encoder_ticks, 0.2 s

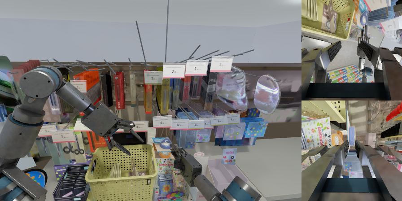R joints 140 -68 -138 -106 2 60 -38, 633 -120 272, 95 25 -18, 20 -4 98, 18. L joints -151 -94 121 -103 -54 110 -95, 493 54 392, 22 -59 -78, 35 -70 63, 59. Torso joints 386. Base. Camera 39 0 745, 94 -1 -34, -1 -100 2
3645,1276,481,840,2068,2729,1611,18,331,976,3426,876,1428,3299,963,59,386,0,0,2048

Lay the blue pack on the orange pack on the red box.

3642,1271,485,857,2068,2717,1599,0,331,976,3426,876,1428,3299,963,61,386,0,0,2048
